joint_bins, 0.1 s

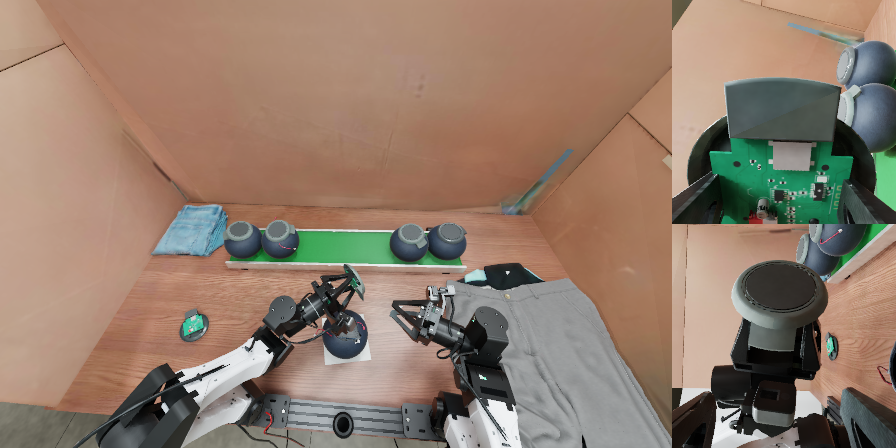R joints -6 32 21 -3 -71 71, 192 -110 264, 42 90 -8, 7 -12 -99, 65. L joints -34 67 18 54 18 78, 259 0 254, 59 -80 9, -9 -18 -98, 56. Camera -46 13 850, 64 5 -76, 6 -100 -1

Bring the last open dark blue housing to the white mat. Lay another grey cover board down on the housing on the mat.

127 128 128 128 127 128 176 128 132 130 131 130 129 122
